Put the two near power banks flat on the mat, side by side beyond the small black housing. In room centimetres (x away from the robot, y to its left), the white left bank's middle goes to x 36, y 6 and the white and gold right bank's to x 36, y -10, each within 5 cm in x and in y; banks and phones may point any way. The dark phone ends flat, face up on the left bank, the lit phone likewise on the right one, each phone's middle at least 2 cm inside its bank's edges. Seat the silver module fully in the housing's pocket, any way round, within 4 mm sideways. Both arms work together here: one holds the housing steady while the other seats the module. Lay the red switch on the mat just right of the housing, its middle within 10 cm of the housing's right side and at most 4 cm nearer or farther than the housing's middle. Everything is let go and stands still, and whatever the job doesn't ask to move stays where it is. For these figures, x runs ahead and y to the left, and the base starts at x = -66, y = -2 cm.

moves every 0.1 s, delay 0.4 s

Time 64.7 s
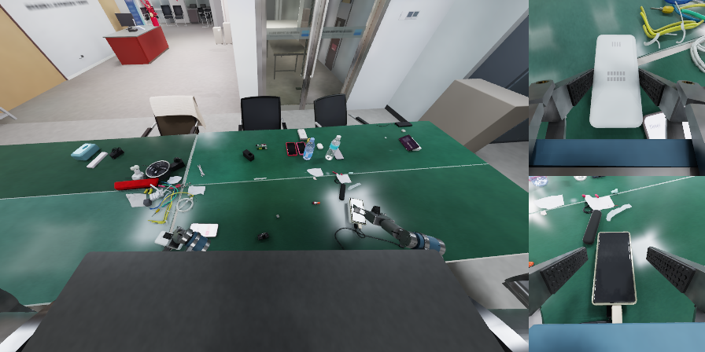C552 R644709352519571568596500473092e617634213 L372713309439577518528500596068e413639217 E500552

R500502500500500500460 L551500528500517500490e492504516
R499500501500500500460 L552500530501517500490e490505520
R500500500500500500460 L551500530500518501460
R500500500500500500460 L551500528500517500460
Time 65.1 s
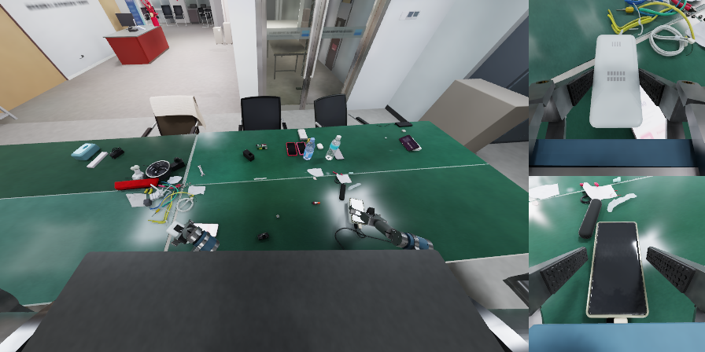C552 R644714353518571568596501474082e617635215 L389710319444577530548500588068e411640220 E500552

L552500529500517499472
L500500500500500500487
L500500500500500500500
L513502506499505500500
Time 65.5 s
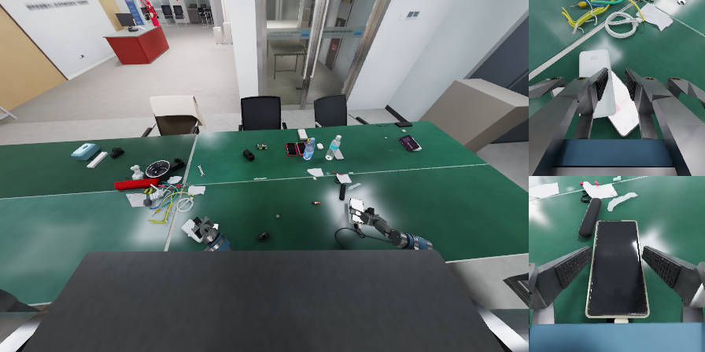C552 R644715353518571568597500474083e617635215 L411709332453576544569500573014e410641226 E500552

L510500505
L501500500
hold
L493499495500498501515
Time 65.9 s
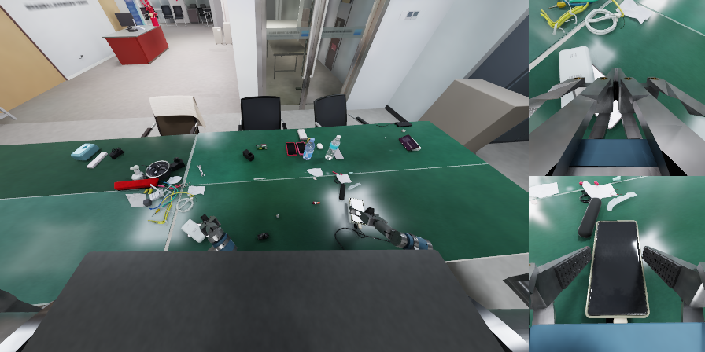C552 R644715353518571568597500474083e617635215 L418709335458577547574499567000e411642229 E500552

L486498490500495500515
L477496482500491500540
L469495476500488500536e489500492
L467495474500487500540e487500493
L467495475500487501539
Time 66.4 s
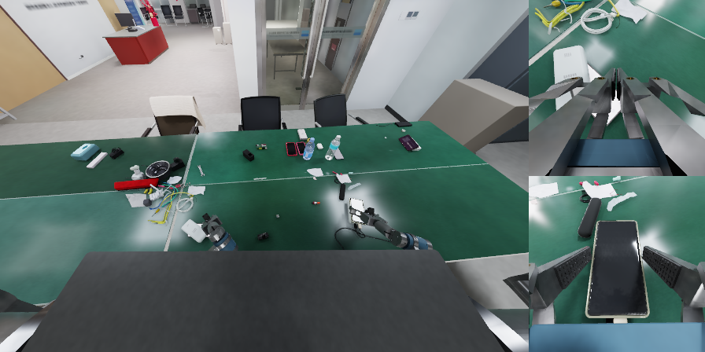C552 R644715353518571568597500474083e617635215 L415709334456577546572499570013e411642228 E500552

L478497482500491501540
L484498488500494500525
L493499494500497500511
L499500498e494501501
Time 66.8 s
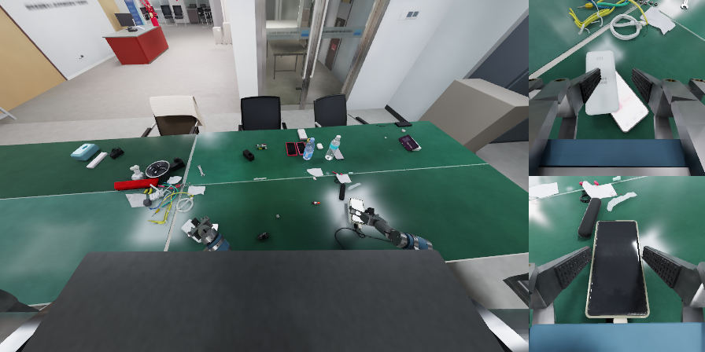C552 R644715353518571568597500474083e617635215 L402706323448577537557499582068e408641225 E500552

Le494501502
hold
hold
hold
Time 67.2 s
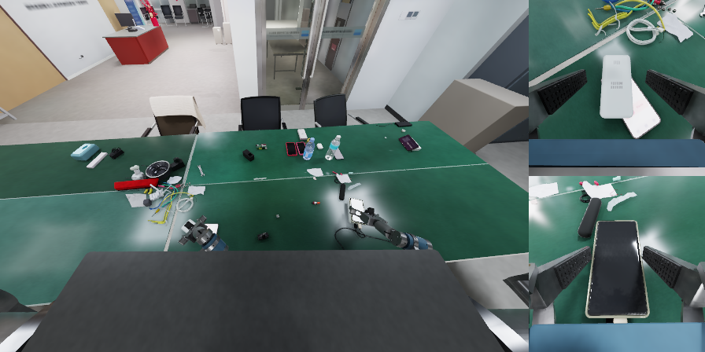C552 R644715353518571568597500474083e617635215 L398706320445577534552499585092e408641223 E500552

L499509501500501500500
L498518503
L498523502
L499525502500501499500
L499522501
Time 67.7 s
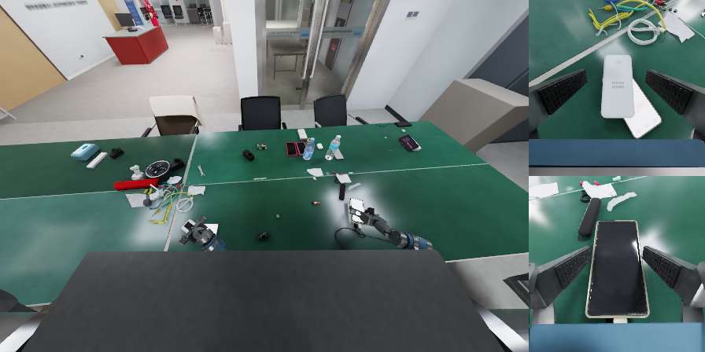C552 R644715353518571568597500474083e617635215 L398707320446577534553499585092e406641223 E500552

L499517500
L500509500500500500460
L500502500500500501460
L500500501500500500460
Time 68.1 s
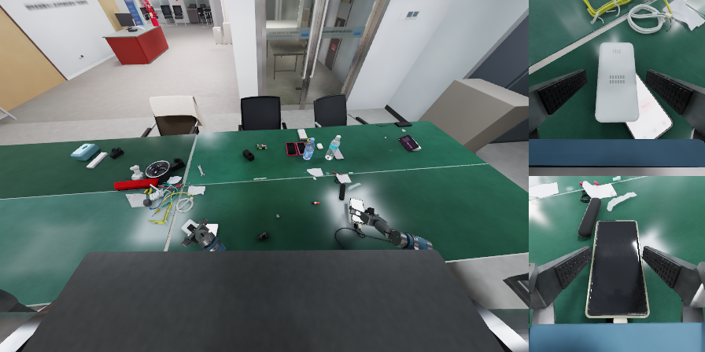C552 R644715353518571568597500474083e617635215 L397717320447577535554499584092e405641224 E500552

L500500500500500500460
L500500500500500500460
L500501500500500500460
hold
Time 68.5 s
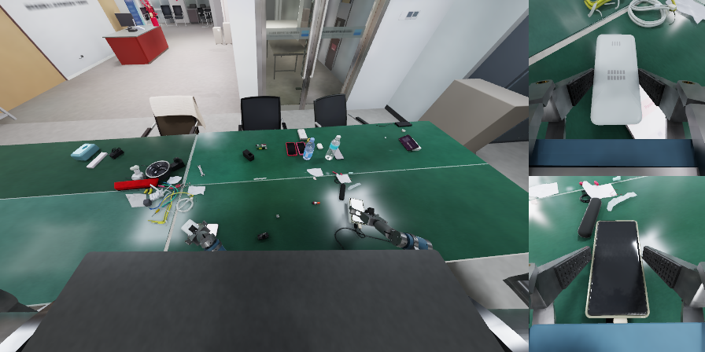C552 R644715353518571568597500474083e617635215 L397719321446577535554499584068e405641224 E500552

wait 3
L500489500
L501479501
L517477510500506500490
L534478520500512500490
L546487527501515500490
